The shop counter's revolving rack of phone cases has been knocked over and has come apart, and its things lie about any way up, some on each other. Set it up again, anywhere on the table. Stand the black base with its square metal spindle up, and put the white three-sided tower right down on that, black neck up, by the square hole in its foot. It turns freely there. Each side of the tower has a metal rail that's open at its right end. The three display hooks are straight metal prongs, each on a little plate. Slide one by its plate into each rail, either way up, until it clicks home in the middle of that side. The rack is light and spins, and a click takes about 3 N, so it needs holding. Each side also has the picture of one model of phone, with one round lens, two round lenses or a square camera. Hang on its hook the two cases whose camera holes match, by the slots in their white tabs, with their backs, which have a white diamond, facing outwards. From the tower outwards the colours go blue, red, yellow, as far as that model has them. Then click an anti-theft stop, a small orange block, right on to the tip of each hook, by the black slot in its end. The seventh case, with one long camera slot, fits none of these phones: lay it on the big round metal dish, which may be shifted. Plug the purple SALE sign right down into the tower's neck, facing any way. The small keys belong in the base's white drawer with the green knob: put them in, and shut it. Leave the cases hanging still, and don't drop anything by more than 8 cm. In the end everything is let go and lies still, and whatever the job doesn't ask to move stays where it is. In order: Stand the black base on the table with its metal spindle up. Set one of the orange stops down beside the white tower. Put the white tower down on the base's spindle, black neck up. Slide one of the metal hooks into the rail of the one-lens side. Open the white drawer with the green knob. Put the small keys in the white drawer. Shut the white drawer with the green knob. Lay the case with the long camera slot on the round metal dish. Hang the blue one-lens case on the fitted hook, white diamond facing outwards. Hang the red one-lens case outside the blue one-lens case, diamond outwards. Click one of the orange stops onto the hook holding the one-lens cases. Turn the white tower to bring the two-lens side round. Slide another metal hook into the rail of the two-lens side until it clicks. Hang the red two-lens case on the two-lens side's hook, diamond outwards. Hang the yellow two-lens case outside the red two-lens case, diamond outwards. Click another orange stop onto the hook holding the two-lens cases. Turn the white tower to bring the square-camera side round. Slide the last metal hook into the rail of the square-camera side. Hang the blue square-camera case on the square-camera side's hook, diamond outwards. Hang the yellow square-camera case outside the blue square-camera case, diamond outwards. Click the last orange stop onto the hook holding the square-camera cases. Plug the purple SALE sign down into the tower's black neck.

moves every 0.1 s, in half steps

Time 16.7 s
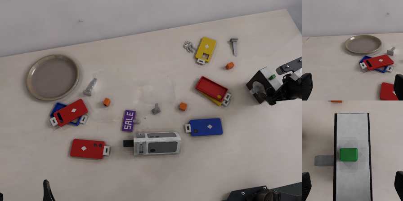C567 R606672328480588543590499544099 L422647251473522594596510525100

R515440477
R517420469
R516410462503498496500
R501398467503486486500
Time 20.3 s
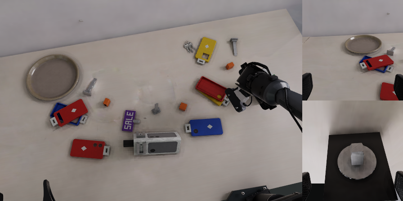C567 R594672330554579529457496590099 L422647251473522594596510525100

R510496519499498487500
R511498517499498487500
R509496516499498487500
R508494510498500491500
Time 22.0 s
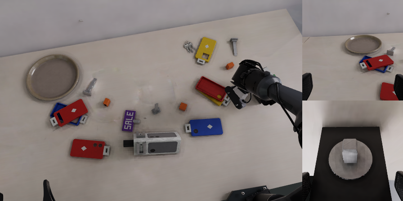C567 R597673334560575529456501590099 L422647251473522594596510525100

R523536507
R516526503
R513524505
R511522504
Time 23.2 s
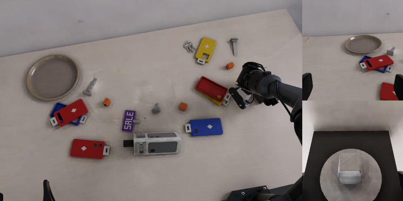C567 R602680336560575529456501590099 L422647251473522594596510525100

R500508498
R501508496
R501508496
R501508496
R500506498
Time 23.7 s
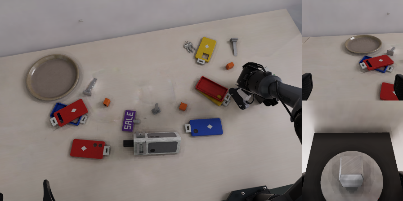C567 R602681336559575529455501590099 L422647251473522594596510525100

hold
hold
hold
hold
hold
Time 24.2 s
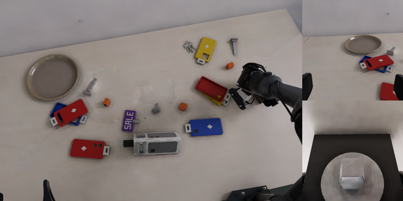C567 R602681336559576529455500590099 L422647251473522594596510525100

R500500500498500500460
R500500500500500500460
R500500500500500500460
R500500500500500500460
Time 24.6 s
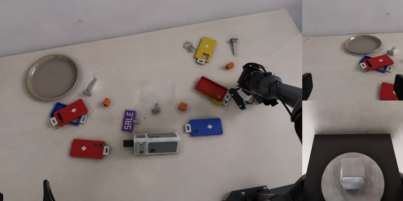C567 R602681336559576529455500590090 L422647251473522594596510525100

R500500500500500500460
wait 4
R500484500
R500470500
R500448500
R500426502
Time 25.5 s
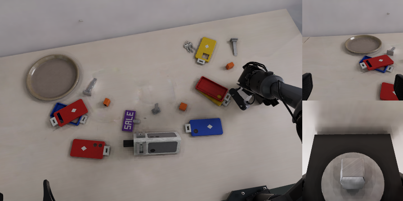C567 R602680335558577528455502589090 L422647251473522594596510525100

R486406507505504507490
R469400510507506514490
R444420515507506524490
R425444517508508532490
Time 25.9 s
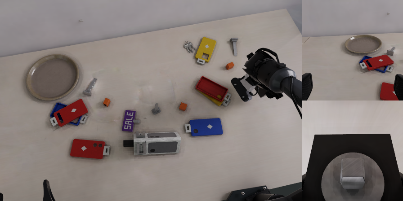C567 R598668337552581527459496591090 L422647251473522594596510525100

R427464516508506530490
R421474516508506530490
R416478519508506532490
R416480521508504532490
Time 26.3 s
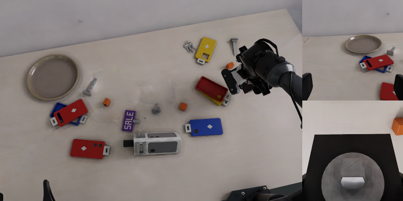C567 R586666340538588528465486593090 L422647251473522594596510525100

R412484521507504534490
R408490520505504534490
R410490522505504534490
R405490523505504534490
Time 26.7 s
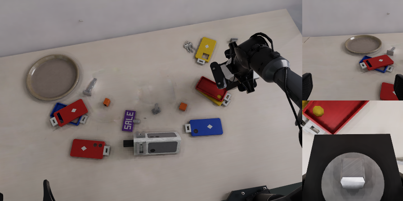C567 R573667342523594527472480594090 L422647251473522594596510525100

R403488523507506536490
R401488524507506536490
R399486526507506536490
R394482527508506539490
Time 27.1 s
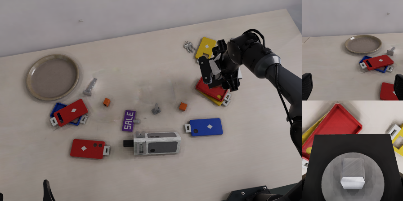C567 R560668344508596526480476595090 L422647251473522594596510525100

R394480527508506539490
R394480527506506538490
R392478527506508540490
R395476525506508538490
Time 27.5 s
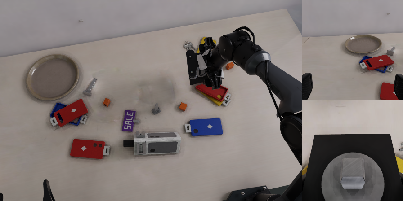C567 R546669347491596525489474596090 L422647251473522594596510525100

R393474523506508540490
R391472522506508540490
R396470521504510540490
R394470521504510540490
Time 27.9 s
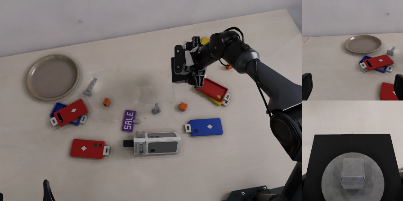C567 R532670348475594525498474597090 L422647251473522594596510525100

R394468521502510541490
R398468520502510539490
R396466519502512541490
R394466519502512541490
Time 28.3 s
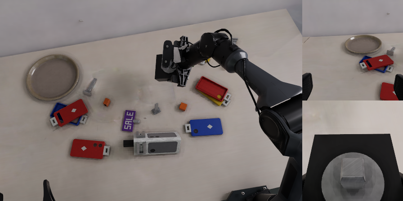C567 R518670350460588523509478597090 L422647251473522594596510525100

R402464518500512539490
R400466518498512538490
R398468520497512542490
R408468518498512538490
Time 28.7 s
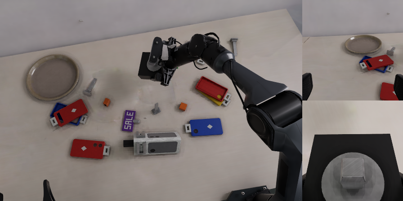C567 R504672351446581522519486597090 L422647251473522594596510525100

R407474517498512538490
R405480517496514540490
R415480517499512535490
R429492516500510531490
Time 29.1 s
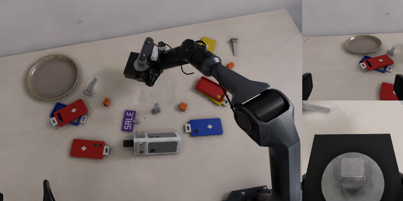C567 R493676352435573522528496596090 L422647251473522594596510525100

R442498514501508525490
R452500517502508521490
R460492514505506517490
R470488514505504513490
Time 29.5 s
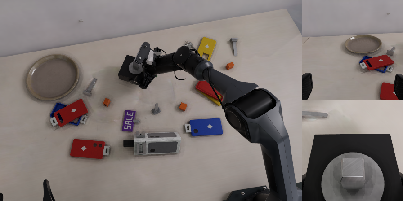C567 R488682353431569522532501595090 L422647251473522594596510525100

R475482511508502512490
R480482510508502510490
R482482508509502508490
R484484507507500506490
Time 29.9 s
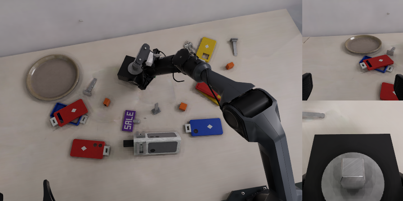C567 R487685354430567524533500595090 L422647251473522594596510525100

R483486503505500505490
R483486503505500505490
R483482505505500507490
R483476505505500507490
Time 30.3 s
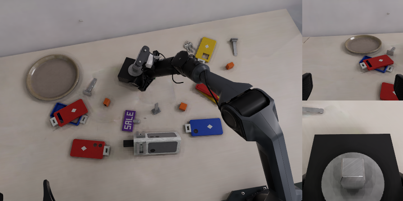C567 R487687353430567524532500595090 L422647251473522594596510525100

R485472503505500505490
R485468505505500505490
R485468505505500505490
R485466505505500505490
R485466505507500506490
R487470505505500505490
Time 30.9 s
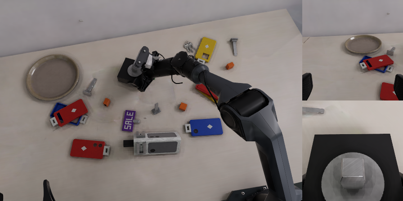C567 R486688353430567523532501595090 L422647251473522594596510525100

R489472504505500505490
R493476505503500505490
R497482504
R499490504
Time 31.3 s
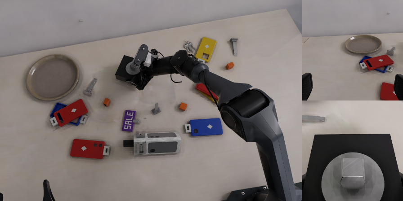C567 R485685354428565525532500595090 L422647251473522594596510525100

hold
hold
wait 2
R502512498
R504522501
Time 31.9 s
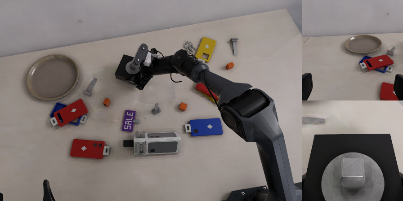C567 R485684354428565525532499595090 L422647251473522594596510525100

R504528499
R505532497
R507540495
R507544495
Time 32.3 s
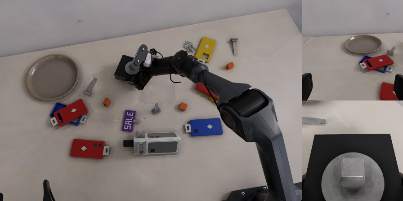C567 R484685354427563525531498595090 L422647251473522594596510525100

R507544497496502497490
R507544497496502497490
R507538497496502497490
R507530495495502497490
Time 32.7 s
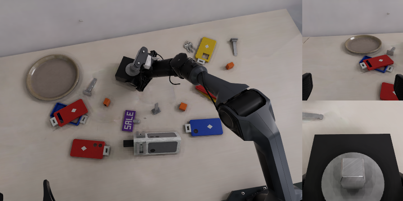C567 R484688355427563526532498595090 L422647251473522594596510525100

R507526495495502497490
R507524495495502497490
R506524493
R506524493
R505522495
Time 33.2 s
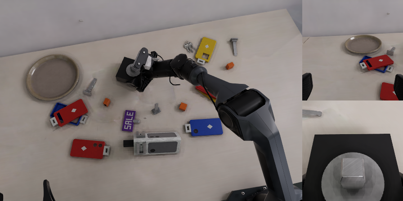C567 R485690354428564526532498595090 L422647251473522594596510525100

R505516497
R502508498
hold
hold
hold
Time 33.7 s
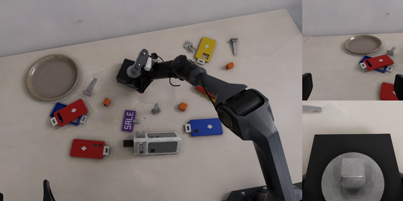C567 R485691354428565525533499594090 L422647251473522594596510525100

R500500500500500500514
R500500500500500500510
R500500500500500500508
hold
